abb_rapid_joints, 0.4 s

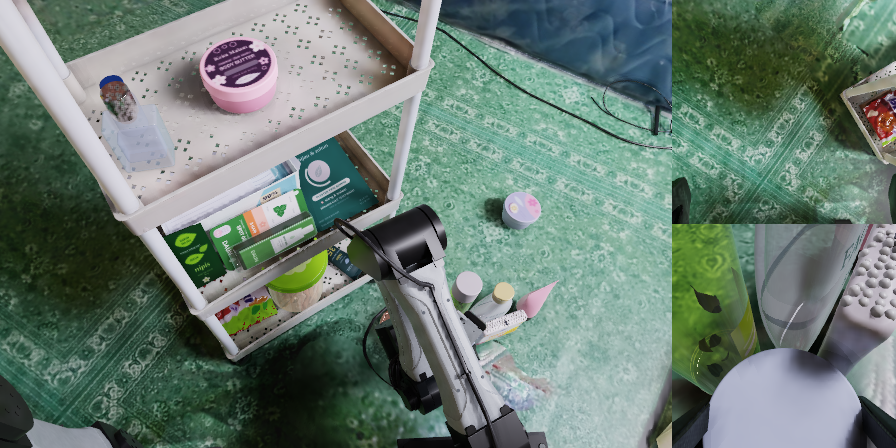R joints 24 154 17 71 50 60, 224 -270 42, 55 -60 -59, -73 -68 1, 65. L joints 41 90 110 -89 18 36, 269 395 489, 46 -1 -89, 2 -100 2, 98. Camera -35 -34 945, 49 -2 -87, -4 -100 0
T_ROB_R: MoveAbsJ [24.2,154.2,16.6,71.0,50.5,60.1], vmax, fine, tool0;
T_ROB_R: g_MoveTo 64.7;
T_ROB_L: MoveAbsJ [41.0,90.1,109.8,-89.1,17.9,36.4], vmax, fine, tool0;
T_ROB_L: g_MoveTo 98.1;

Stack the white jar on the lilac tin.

T_ROB_R: MoveAbsJ [26.3,147.3,10.7,67.5,52.5,63.3], vmax, fine, tool0;
T_ROB_R: g_MoveTo 60.7;
T_ROB_L: g_MoveTo 98.2;
